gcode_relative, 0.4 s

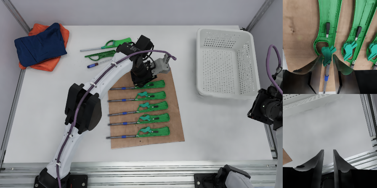R 226 -400 185, 45 -20 -87, -40 -92 0, 20. L 419 -1 39, 0 -38 -92, -99 -16 6, 16. Camera 10 10 870, 39 -2 -92, -1 -100 1

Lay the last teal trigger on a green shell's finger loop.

T1 G91 G1 X0.0 Y0.0 Z0.0 A0.0 B0.0 C0.0 S18.4
T2 G91 G1 X-0.3 Y0.6 Z-1.0 A0.2 B0.2 C0.1 S0.0
